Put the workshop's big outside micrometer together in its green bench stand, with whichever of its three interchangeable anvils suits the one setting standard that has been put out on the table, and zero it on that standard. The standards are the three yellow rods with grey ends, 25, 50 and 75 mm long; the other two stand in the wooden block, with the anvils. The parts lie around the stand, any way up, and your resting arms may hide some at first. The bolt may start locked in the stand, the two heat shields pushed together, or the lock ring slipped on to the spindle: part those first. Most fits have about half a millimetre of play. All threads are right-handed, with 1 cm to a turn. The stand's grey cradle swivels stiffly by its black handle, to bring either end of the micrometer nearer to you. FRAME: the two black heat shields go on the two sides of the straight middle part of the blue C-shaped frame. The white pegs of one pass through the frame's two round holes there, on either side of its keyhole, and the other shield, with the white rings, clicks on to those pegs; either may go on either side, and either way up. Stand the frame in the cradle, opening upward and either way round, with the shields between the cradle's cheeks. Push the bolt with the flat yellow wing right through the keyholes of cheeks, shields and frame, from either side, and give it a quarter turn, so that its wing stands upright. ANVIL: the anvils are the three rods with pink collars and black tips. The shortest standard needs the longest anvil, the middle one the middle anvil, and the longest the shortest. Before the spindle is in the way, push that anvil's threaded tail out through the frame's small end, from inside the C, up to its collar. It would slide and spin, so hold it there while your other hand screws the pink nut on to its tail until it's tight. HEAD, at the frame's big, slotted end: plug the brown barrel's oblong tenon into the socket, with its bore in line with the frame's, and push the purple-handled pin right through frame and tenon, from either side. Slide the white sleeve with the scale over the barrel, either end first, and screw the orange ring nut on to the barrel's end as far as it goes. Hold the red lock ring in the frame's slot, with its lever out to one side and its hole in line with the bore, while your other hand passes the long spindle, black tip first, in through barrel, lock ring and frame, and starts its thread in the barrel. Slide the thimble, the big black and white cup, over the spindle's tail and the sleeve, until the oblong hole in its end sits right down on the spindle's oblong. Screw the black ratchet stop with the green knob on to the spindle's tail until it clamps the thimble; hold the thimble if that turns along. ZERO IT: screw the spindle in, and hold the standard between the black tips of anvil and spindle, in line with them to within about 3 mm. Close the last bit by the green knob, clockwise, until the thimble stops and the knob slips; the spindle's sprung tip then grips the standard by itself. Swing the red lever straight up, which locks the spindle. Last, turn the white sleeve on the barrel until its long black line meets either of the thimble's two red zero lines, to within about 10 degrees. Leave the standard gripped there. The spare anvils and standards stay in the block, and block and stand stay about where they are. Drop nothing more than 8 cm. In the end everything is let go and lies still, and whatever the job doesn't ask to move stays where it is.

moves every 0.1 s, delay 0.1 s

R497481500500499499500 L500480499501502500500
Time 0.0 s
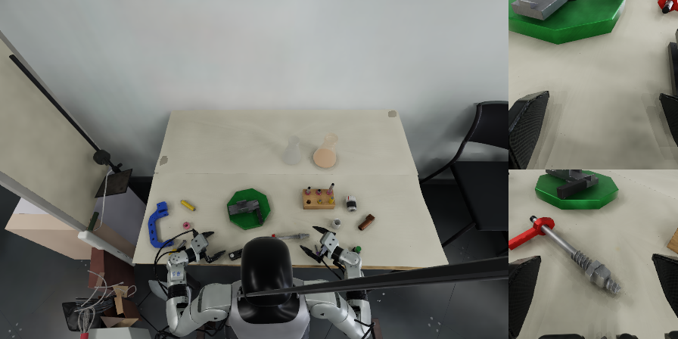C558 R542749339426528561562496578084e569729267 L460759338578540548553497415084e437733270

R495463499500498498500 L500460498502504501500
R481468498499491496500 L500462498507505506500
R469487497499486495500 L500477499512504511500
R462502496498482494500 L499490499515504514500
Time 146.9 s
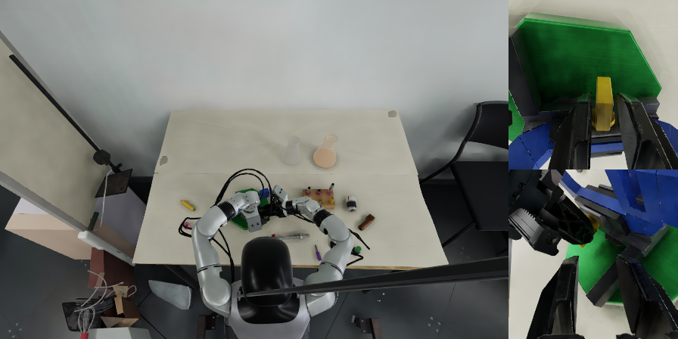C558 R499746364410543509532549581027e560705323 L485752362481598510407485466018e459694328

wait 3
R500486497501507496500 L503479497
R501472494502514492500 L506457494498501499500
R498470487501516492500 L501452489497497497525
R493478484500514492500 L494459487496494495525
R494487487499510494500 L492474489497494495514
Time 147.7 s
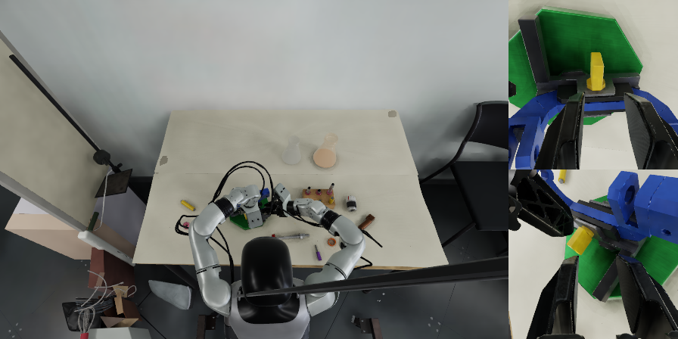C558 R502738363418552526550540577027e566700320 L484739361482598509408486464035e457688326

R496491489500511493500 L486484491497490494500e483483489
R499495490501515491500e506504494 L477491492497486492500e477485486
R500498488502517489500e505508495 L465497493496481492500
R500500488503517489500 L464504493495481492500
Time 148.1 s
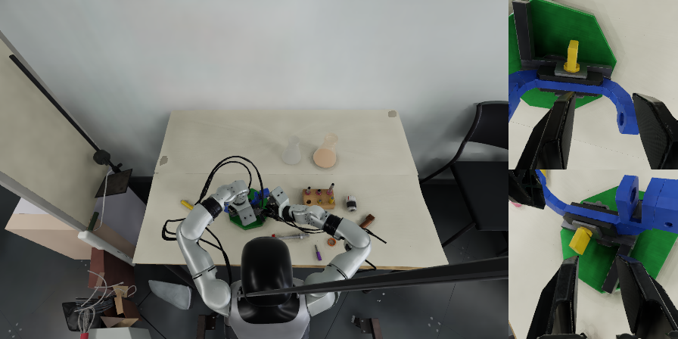C558 R502736361431559541567532567027e569698317 L477732358488599505413492451042e450682322

R500506489504516489500 L464506495496482494500
R501507491505515489500 L463509495496483495500
R503503496505511492500 L474507497498488496500
R501510494504510493500 L473509498498488497500
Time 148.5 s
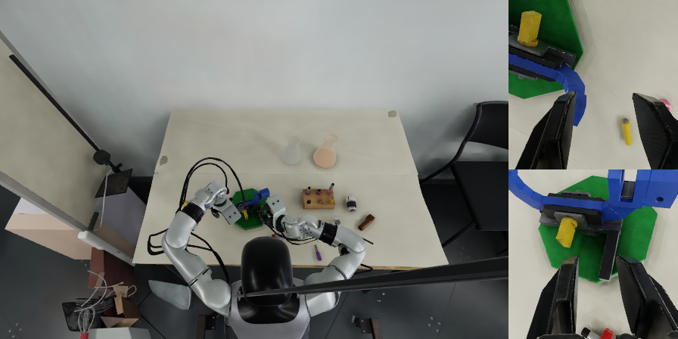C558 R502738358449565556582518554027e568707317 L463733357495600500426496433042e441683316

R503517493504512492500 L469512498498486497500e489501490
R501518492503510492500 L469511498498487498500e491500491
R503523493504511492500 L468513498498487498500
R503529494504512491500 L466515499498486498500
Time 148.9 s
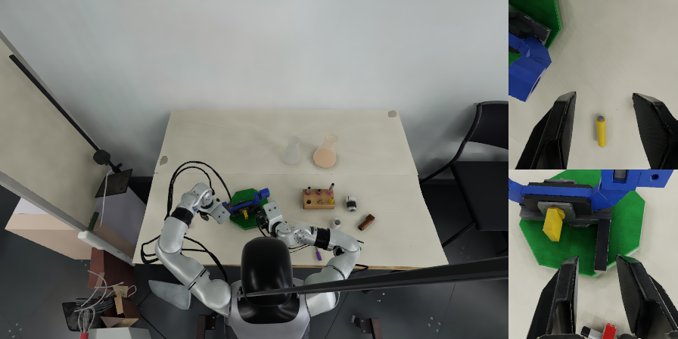C558 R503742356462566565590508543027e565713317 L453736356499600498437498422042e437684313

R502530493504511492500 L466515499498486498500
R503518496503507495500e490521494 L466516499499487499500
R503509498502503497500e496513494 L465517499499487500500
R501502499 L465517498499487500500
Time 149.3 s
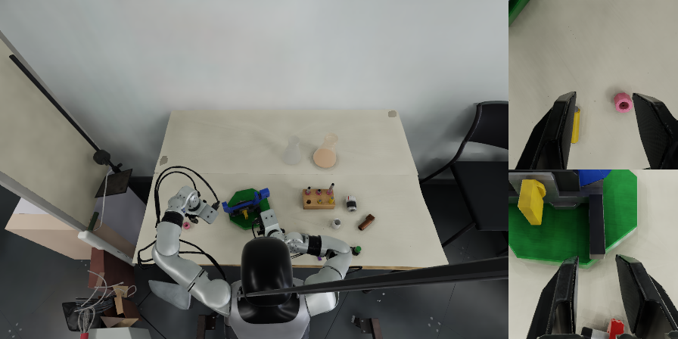C558 R503750354475566571594500533027e561720316 L441740355501600497451498413042e434686311

L476512499499491500500
R499502498 L481511500499492500500
R499502497 L483512500499493500500
R499502498 L483513500499494500500
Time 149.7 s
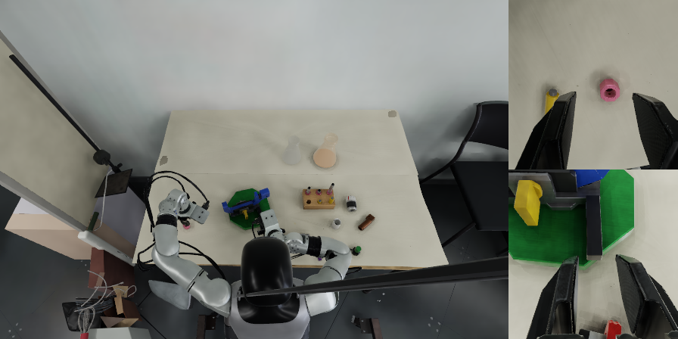C558 R504750355476565572594499533027e560721316 L433744355501600497461498408042e433689311

R499501498 L485511500499495501500
L488509500499495501500
L490508499499496500500
L490508498499496500500
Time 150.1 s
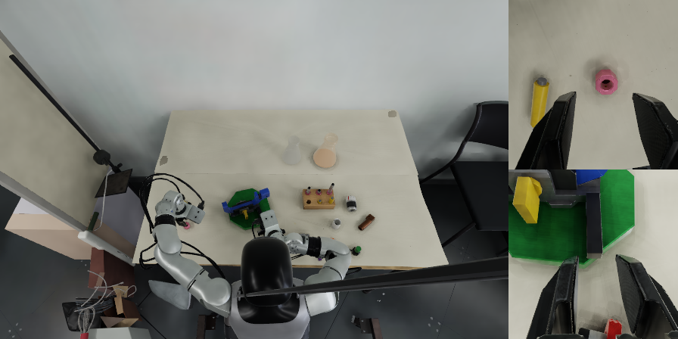C558 R504751354476565572594499533027e560721316 L428747356501600497466497406042e434691312

L491507498499497500500
L491507499499497500500
Re498506497 L492507499499497500500
Re498506497 L494505499
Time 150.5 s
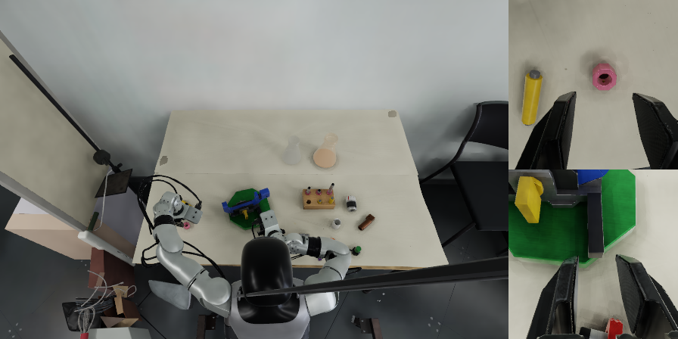C558 R503751354475565572594499533027e560721316 L426749356501600497469497405042e434693313

R500498502 L497503498
R501498502 L498503497
L498503497
L498503497
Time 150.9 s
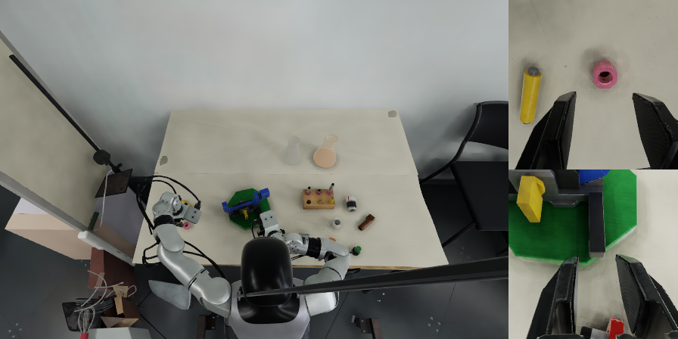C558 R503751354475565572594499533027e560722315 L425749356501600497470498405042e435694314

L498503497
L498502498
L499502498
hold
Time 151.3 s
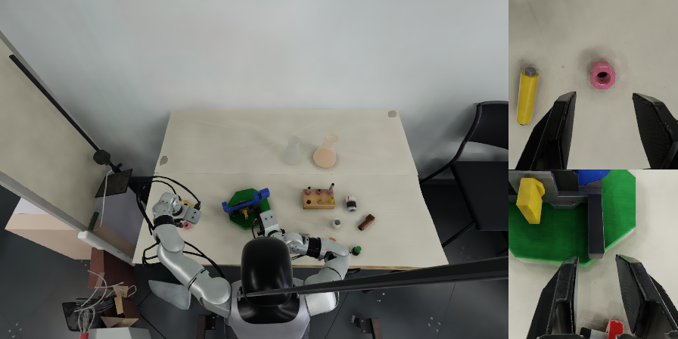C558 R503750354475565572594499533027e560722315 L425750356501600496470497405042e435694314

hold
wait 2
R498506506
R496511512499501500500
R495514516
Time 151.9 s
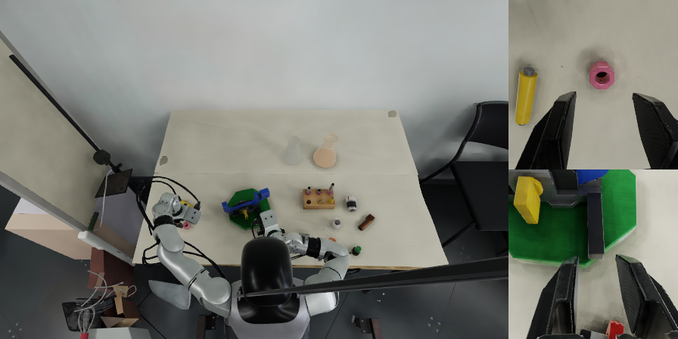C558 R503752355476565572594499533027e559723315 L425750355501600496471497404042e435694314

R495514517
R498508512501500500473
R499503507501500500473
R499499503501500500487
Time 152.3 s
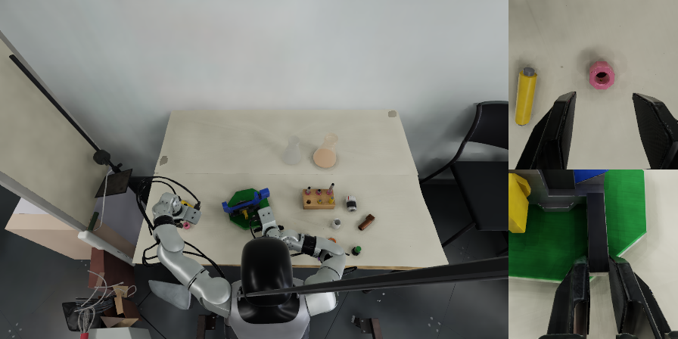C558 R502756359477566571595499532014e557724316 L425750355501600496470497405042e435694314

R499499502501500500487
R499499502501500500487
R502498505501494500490
R504498508501489500490
R506498510501485500490
R506498511502485500490
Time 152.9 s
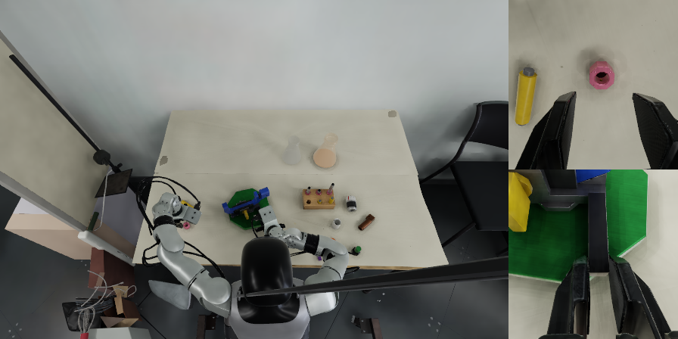C558 R503756360470567569592500540014e559721316 L425750355501600496471497405042e435694313

R505498512502484500490
R505498512502485500490
R503498509501490500490
R502498508501491500490
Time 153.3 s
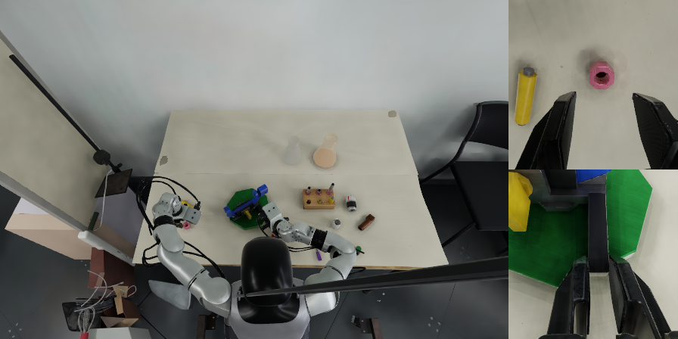C558 R505756363458566562583500556014e564716316 L425750355501600496471497404042e435694313

R502498509501490500490
R502498509501490500490
R502498509501490500490
R502498509501490500490
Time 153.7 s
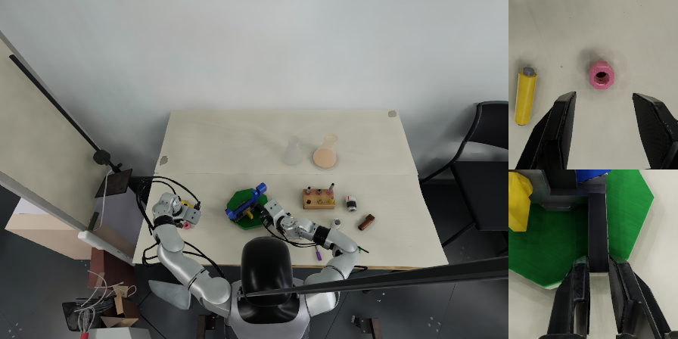C558 R506756365451566557576500565014e565714317 L425750355501600496471497404042e435694313

R501498509501490501490
R500498507501494501490
R500498504
R499498503501500501515
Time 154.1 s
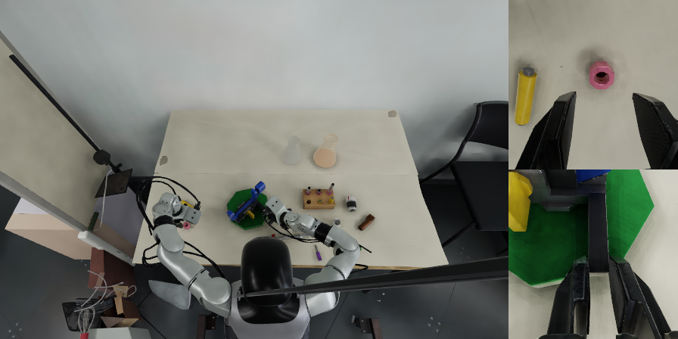C558 R506756367446566552569500572014e565712318 L425750355501600496471497404042e435694313

R499498503501500501515
R499498503501500500512
R500498502
R500498502
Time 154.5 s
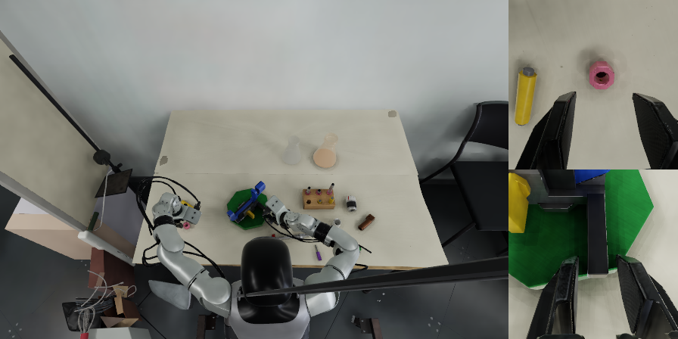C558 R506757367446566552569500572028e565712318 L425750355501600496471497404042e435694313

R500497502
R500498501
hold
hold
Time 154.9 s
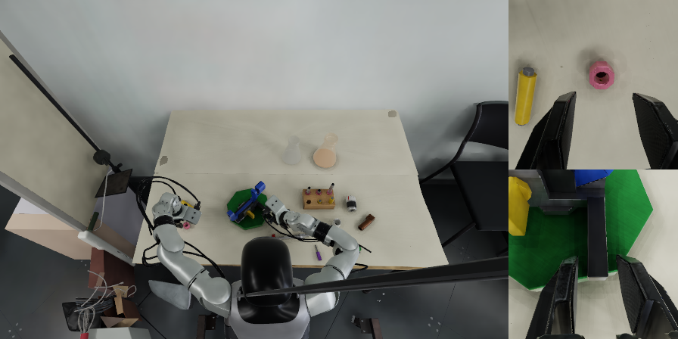C558 R506756368446566552569500572028e565712318 L425750355501600496471497404042e435694313

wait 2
R506492494
R512485488
R512485487
R506490488
R507494493500499501500
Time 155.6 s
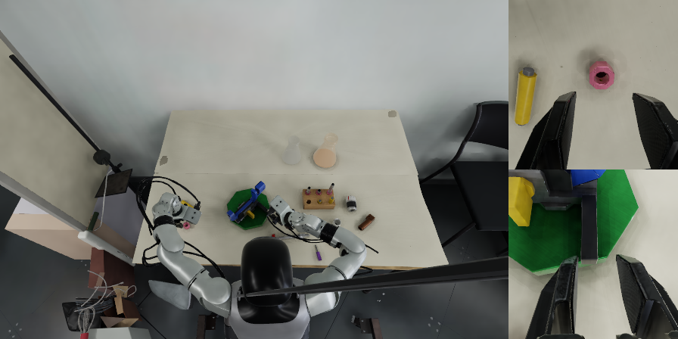C558 R510751365446565553569498573028e569709315 L425750355501600496471497404042e435694313

R509496496502499500500
R512496499504497499500
R515495502507496498500
R525493506511494495500
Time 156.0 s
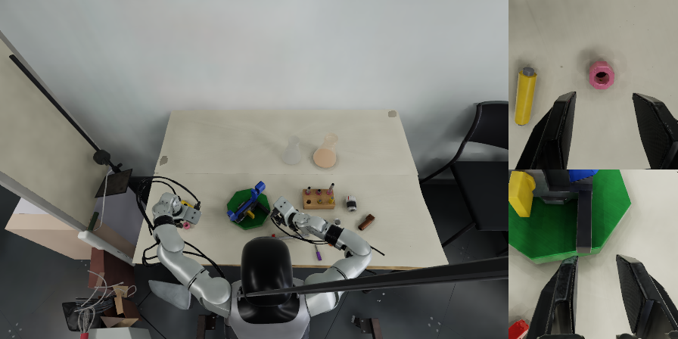C558 R514750365446564554567495574028e572706313 L425750355501600496471497404042e435694313

R531492507514491493500
R533491507516489491500
R533492507516488490500
R530493506515488488500
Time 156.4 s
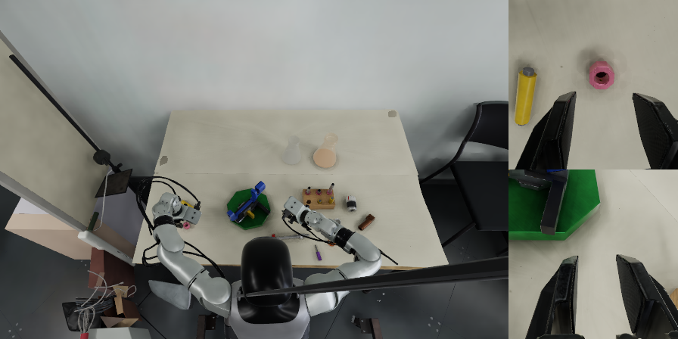C558 R525746367444559559558477578028e577703308 L425750355501600496471497404042e435694313

R528493506515488488500
R525494504514488487500
R524495504513488486500
R521496503512488485500
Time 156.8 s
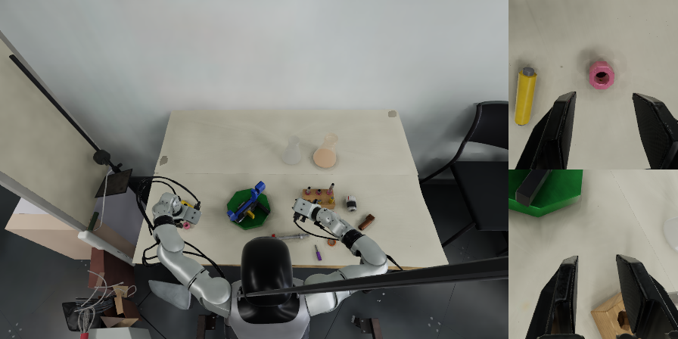C558 R533743370443555561541455579028e579700304 L425750355501600496471497404042e435694313

R520497502512489485500
R519497501511489484500
R517497501510489484500
R515498501510490483500
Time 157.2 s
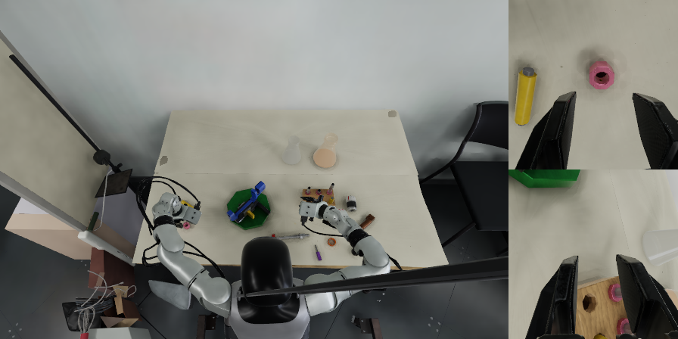C558 R539741371443555561520437576028e579698303 L425750355501600496471497404042e435694313

R514497501510490482500
R513498501509491481500
R512498501508491481500
R511500500507492481500
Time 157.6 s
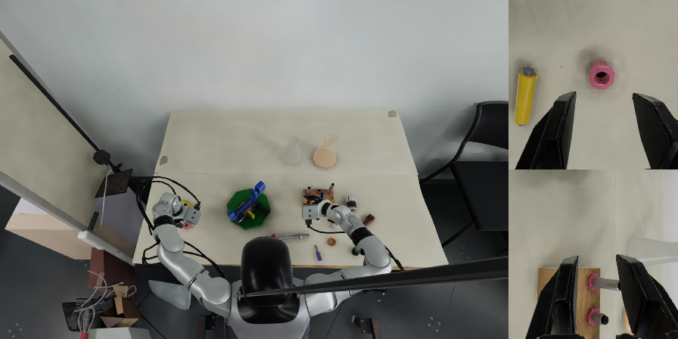C558 R542739372446559561495426567028e580696303 L425750355501600496471497404042e435694313

R511500500507492481500
R510501500507493480500
R508501500507492480500
R508502500506494479500
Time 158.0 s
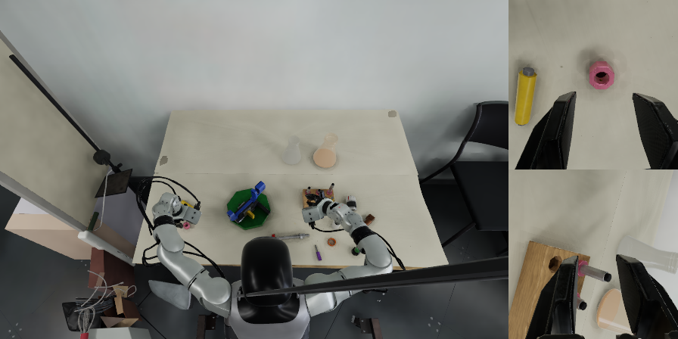C558 R544738372453563561471423557028e580694303 L425750355501600496471497404042e435694313

R509502500506495479500
R509502501506495479500
R509503501506496479500
R509503502506496478500
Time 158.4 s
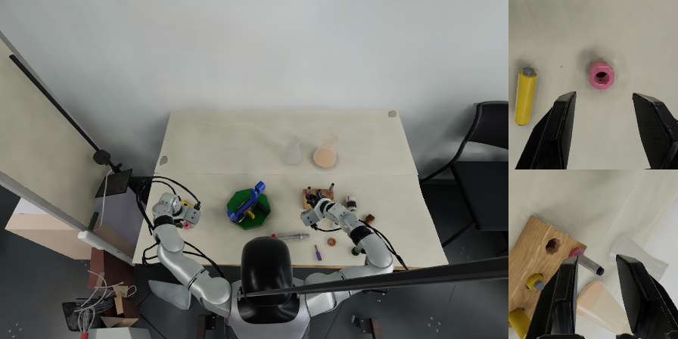C558 R546738372463568564448428547028e579693303 L425750355501600496471497404042e435694313

R509503502506497478500
R510503503506498478500
R509503502506498478500
R509503503507498478500
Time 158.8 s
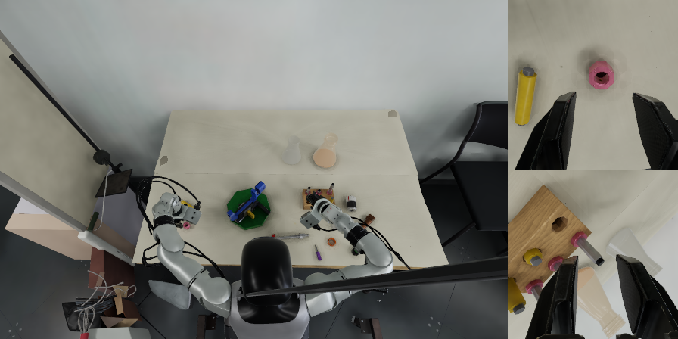C558 R548738373478570568429441538028e579692303 L425750355501600496471497404042e435694313

R509504504507498478500
R509504505507499478500
R510504505507500478500
R512503505507500478500
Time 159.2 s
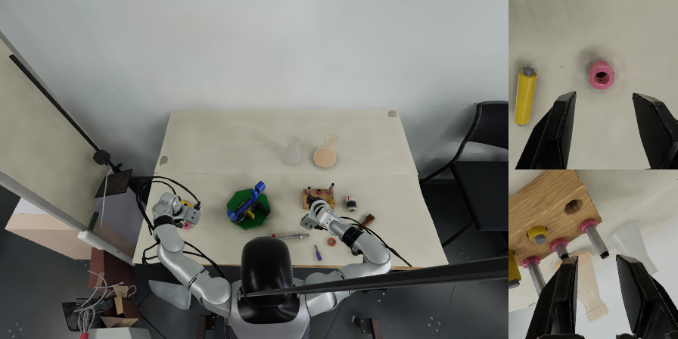C558 R550739374493568573414459530028e578694305 L425750355501600496471497404042e435694313

R512503505507501478500
R513504506507501478500
R511504506507501481500
R511502505506501485500
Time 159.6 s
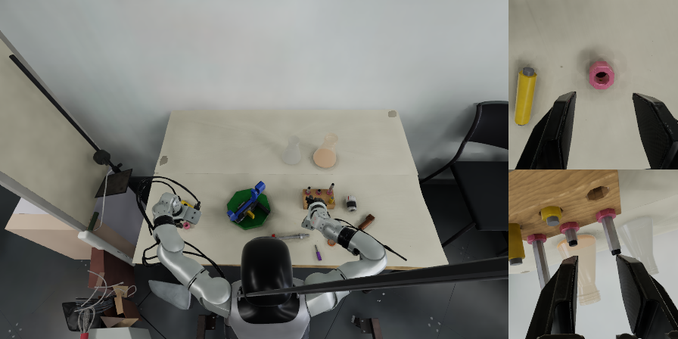C558 R552740375509561579406479526028e577696307 L425750355501600496471497404042e435694313

R512502505505502487500
R512504504505502488500
R512505504505502488500
R511504504504502489500
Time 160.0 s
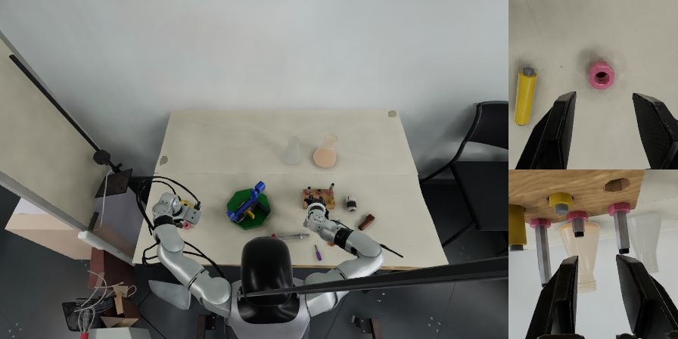C558 R555741377517553583404491525028e576698309 L425750355501600496471497404042e435694313

R508503502502502493500
R506502500501502496500
R505502500
R504502500
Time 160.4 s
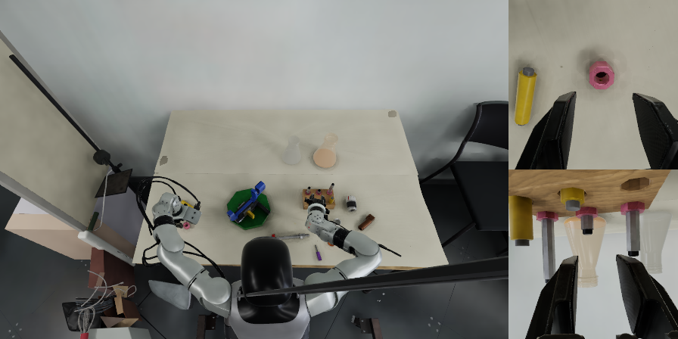C558 R556741378522549584404498526028e575699310 L425750355501600496471497404042e435694313

R503503500
R503502500
R502502500
R501502499
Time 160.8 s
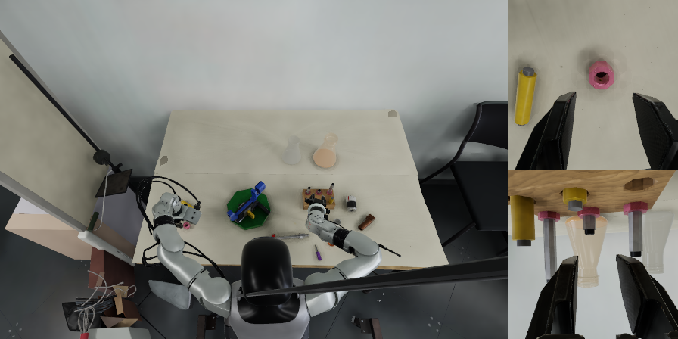C558 R557741378522549584404498527028e575699310 L425750355501600496471497404042e435694313

R501501499
hold
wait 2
R504506507
R507512513499500500500
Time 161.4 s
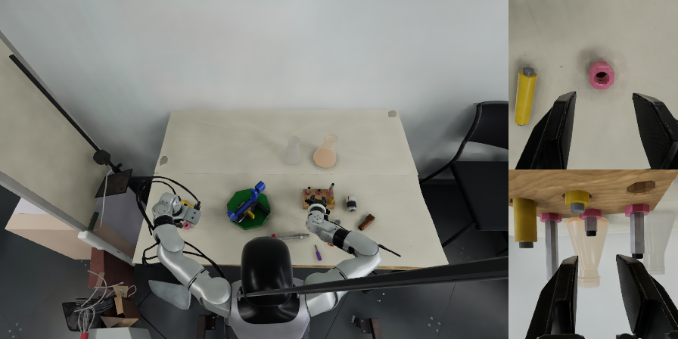C558 R557742378523549584404498527028e575700310 L425750355501600496471497404042e435694313

R508512513
R507511511498500499500
R505509510
R504509509
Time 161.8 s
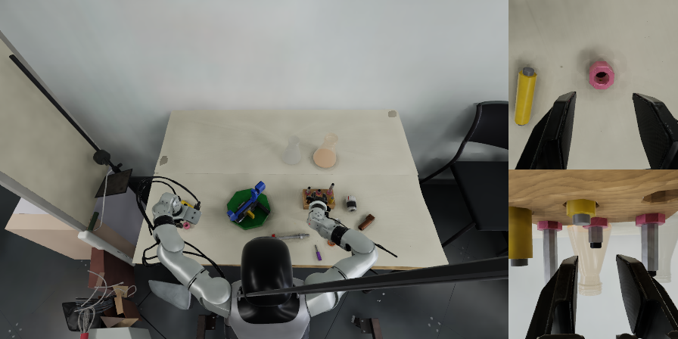C558 R559745383523549584404500527028e574702312 L425750355501600496471497404042e435694313

R504506508
R503505508
R501504506
R501503506
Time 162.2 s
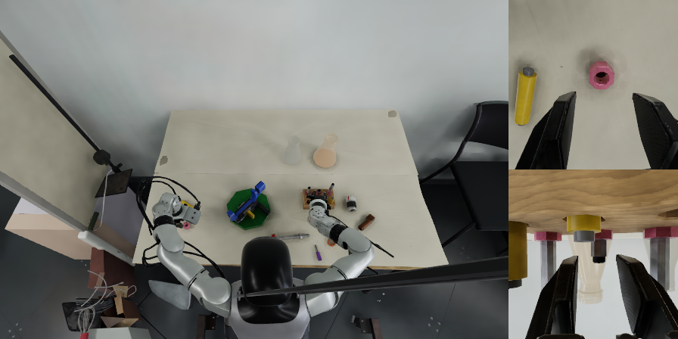C558 R561748385524549584404501527028e572704314 L425750355501600496471497404042e435694313

R501503506
R501502506
R500501504
R499500503
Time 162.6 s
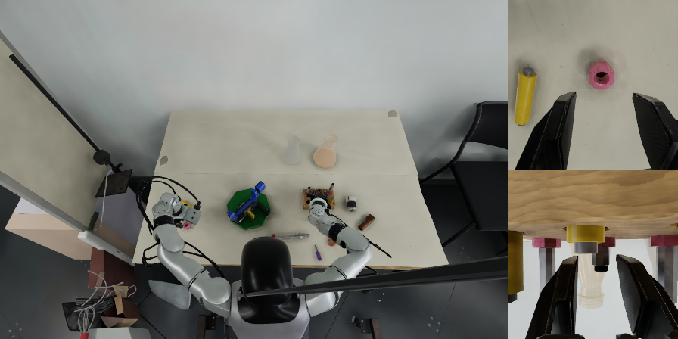C558 R561749387524549584404501527028e571704314 L425750355501600496471497404042e435694313

R498499502
R498499501499500501472
R498499501499499501472
R499499501500500501486
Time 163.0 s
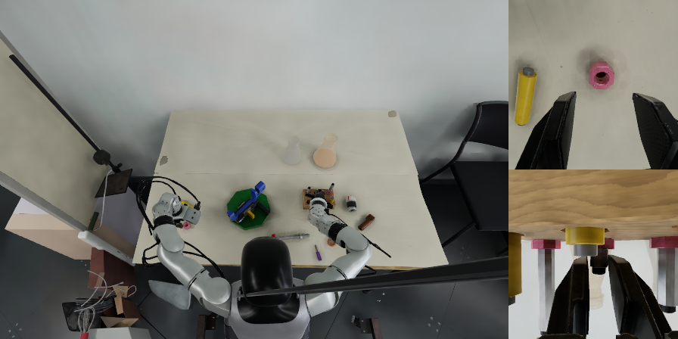C558 R561749387524549584404501527013e571705315 L425750355501600496471497404042e435694313

R499499501500500501489
R500499501500500501489
R500499501500500501489
hold
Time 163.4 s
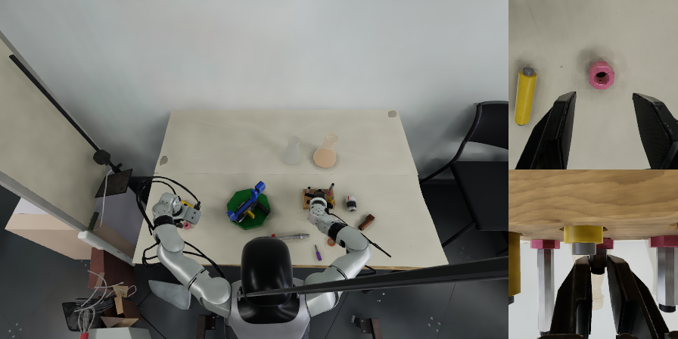C558 R561749387524550583404500527012e571704315 L425750355501600496471497404042e435694313

hold
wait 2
R500486500 L500509500500499502500
R500474500 L500519500500498504500
R499467499 L499524500500499504500
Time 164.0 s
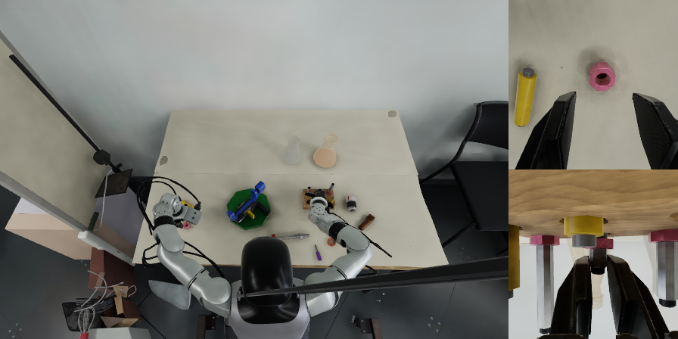C558 R561747388523550583404500526012e571703315 L425752355500600496471497404042e435695314

R499472499 L499522500500500503500
R498479498 L500517501
R499484498 L498510502
R500487498 L498505502
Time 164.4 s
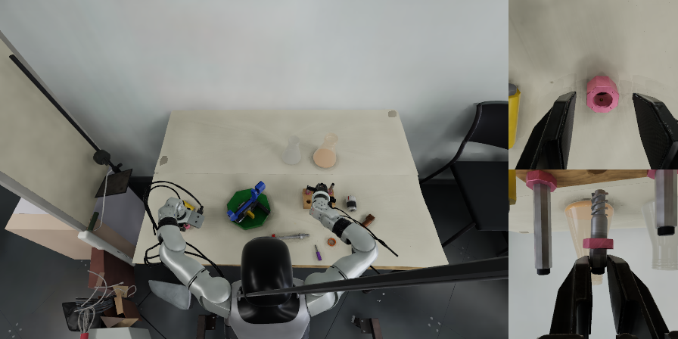C558 R561737388523549584404499527012e573697313 L425759355498600496472495404042e435697314

R500489498 L499502501
R500491498 L500502500
R500492499 L500502500
R501492499 L499502500
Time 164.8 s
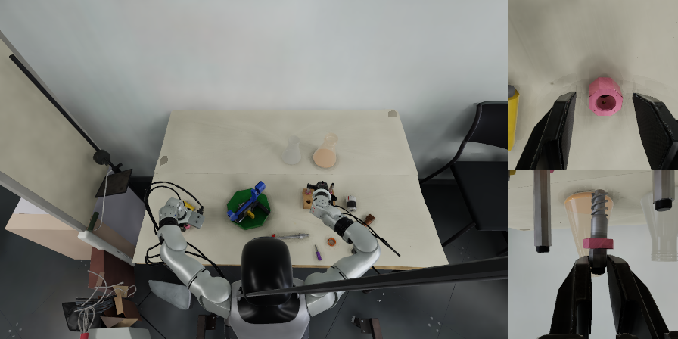C558 R561733388523550584404499526012e574695313 L425760355497600496472496404042e436698315

R501491499 L499502500
R501494499
R500497499 L500502500
L500502500
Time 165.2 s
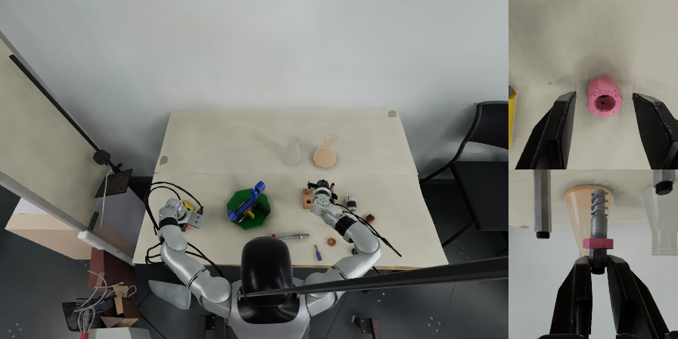C558 R561730388523550584404499526012e574693312 L424761355497600496473496404042e436699315

L500502500
hold
L499501500500500501460
L499501500500500501460
